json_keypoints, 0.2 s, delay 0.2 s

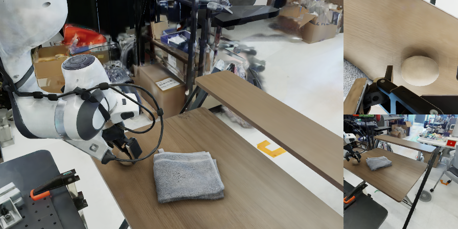R 505 235 27, 25 13 -96, -44 90 1, 88. Camera 288 -429 625, 41 72 -55, 87 -49 0
{"arm": {"points": [475.0, 219.5, 141.7, 528.6, 187.0, 26.1, 481.2, 283.8, 27.0]}}

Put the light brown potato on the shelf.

{"arm": {"points": [480.2, 219.3, 130.0, 534.6, 187.2, 14.6, 485.9, 283.4, 15.3]}}
